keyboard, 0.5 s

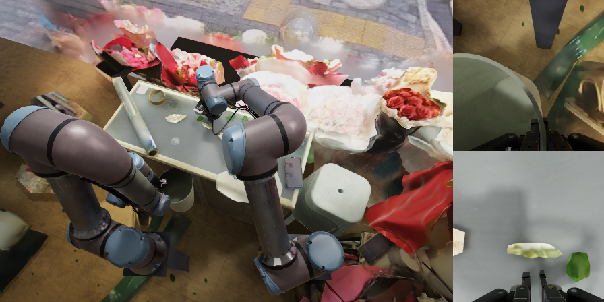R -100 1014 714, 0 100 0, -86 0 51, 12. L -346 1110 378, 7 100 0, -98 7 -16, 5. Camera 1033, -2 89 46, 100 2 0

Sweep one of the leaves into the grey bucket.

R> a6 s8 L> x5
